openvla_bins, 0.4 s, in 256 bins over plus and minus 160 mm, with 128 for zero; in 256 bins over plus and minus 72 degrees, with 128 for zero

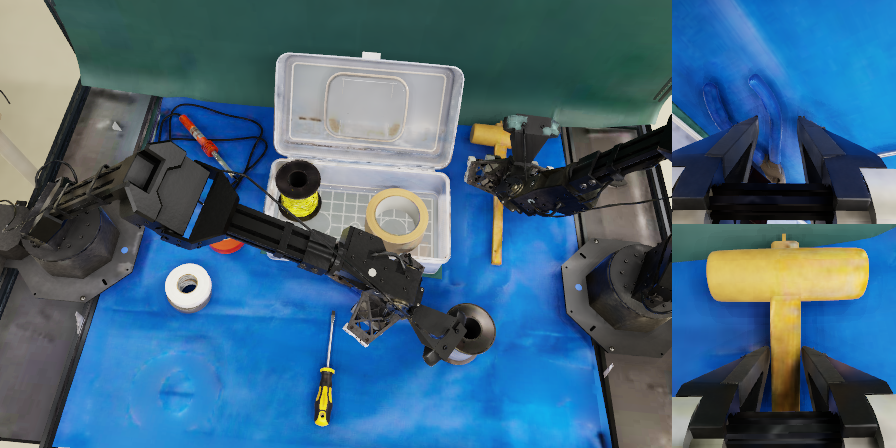R 319 -114 988, 10 -36 93, 99 14 -5, 22. L 66 136 864, -11 27 96, -61 74 -28, 23. Camera 849, 2 -44 -90

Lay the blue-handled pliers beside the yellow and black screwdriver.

128 128 128 128 128 128 6 128 128 128 128 128 128 0
